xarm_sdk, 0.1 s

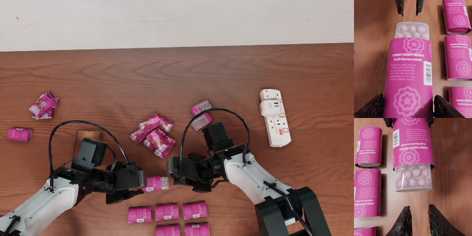R 244 -57 75, -7 70 -71, 100 7 -3, 18. L 236 56 73, 3 -70 -72, -100 -7 2, 42. Camera 53 -43 920, 42 -2 -91, -3 -100 0
right.set_servo_cartesian([244.2, -56.7, 74.6, -177.4, -44.8, 92.1])
right.set_gripper_position(157)
left.set_servo_cartesian([235.6, 56.2, 73.4, 178.1, -44.3, -84.8])
left.set_gripper_position(370)

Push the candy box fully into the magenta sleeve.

right.set_servo_cartesian([239.7, -49.7, 64.5, -176.0, -47.1, 91.1])
right.set_gripper_position(156)
left.set_servo_cartesian([235.8, 56.5, 73.1, 178.1, -44.2, -84.8])
left.set_gripper_position(324)
